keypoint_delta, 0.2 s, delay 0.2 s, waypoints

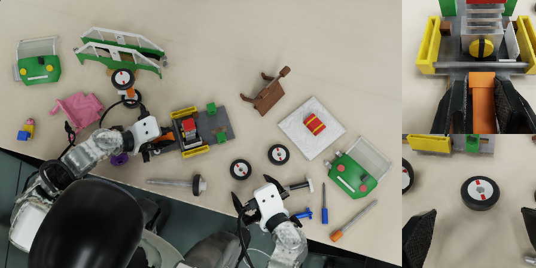R 110 889 153, -41 50 76, 88 0 47, 81. L -74 901 277, 83 50 26, 29 1 -96, 22. Camera 928, 0 95 30, 100 0 0

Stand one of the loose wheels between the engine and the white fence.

R503503499499503499508501503 L500500501494500521507500479
